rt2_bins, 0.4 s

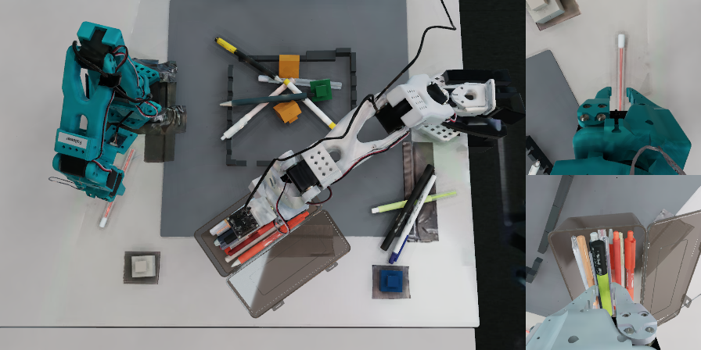R -189 8 58, -18 24 -95, -82 -57 1, 11. L -161 254 42, -4 3 -100, 29 96 2, 17. Camera -255 -14 863, 15 5 -99, 6 -100 -4

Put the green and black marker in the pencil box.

0 128 128 116 124 125 129 196 128 128 128 128 127 128 218
